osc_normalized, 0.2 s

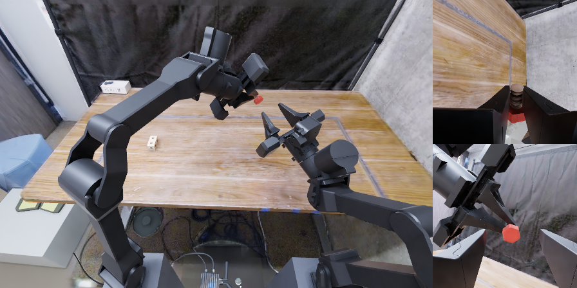R 330 -112 304, 76 54 37, 52 -84 16, 52. L 397 -65 311, 48 -72 -50, -1 -58 82, 9. Camera -105 23 626, 70 2 -72, 3 -100 0

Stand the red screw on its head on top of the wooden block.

[0.000, 0.000, 0.000, 0.000, 0.000, 0.000, -0.21, 0.127, 0.066, -0.101, 0.045, -0.093, 0.045, 1.00]
